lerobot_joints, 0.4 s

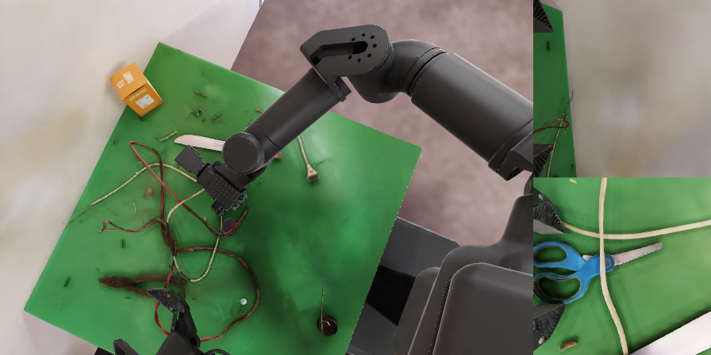R joints -68 -28 98 -83 -153 12 -66, 420 -70 7, 0 0 -100, -26 -96 0, 75. L joints 19 12 4 -137 14 38 -1, 485 233 218, 96 -12 -25, -12 -99 2, 108. Camera 305 -26 918, 6 -13 -99, -91 -42 0
{"right_j1.pos": -68.4, "right_j2.pos": -27.7, "right_j3.pos": 98.0, "right_j4.pos": -83.0, "right_j5.pos": -153.5, "right_j6.pos": 11.7, "right_j7.pos": -66.3, "right_grip.pos": 69, "left_j1.pos": 19.4, "left_j2.pos": 11.7, "left_j3.pos": 3.8, "left_j4.pos": -137.0, "left_j5.pos": 13.7, "left_j6.pos": 38.2, "left_j7.pos": -1.0, "left_grip.pos": 100}

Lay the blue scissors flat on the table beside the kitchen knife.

{"right_j1.pos": -68.7, "right_j2.pos": -27.7, "right_j3.pos": 97.9, "right_j4.pos": -83.0, "right_j5.pos": -153.9, "right_j6.pos": 12.0, "right_j7.pos": -66.9, "right_grip.pos": 68, "left_j1.pos": 19.4, "left_j2.pos": 11.7, "left_j3.pos": 3.8, "left_j4.pos": -137.0, "left_j5.pos": 13.7, "left_j6.pos": 38.2, "left_j7.pos": -1.0, "left_grip.pos": 100}
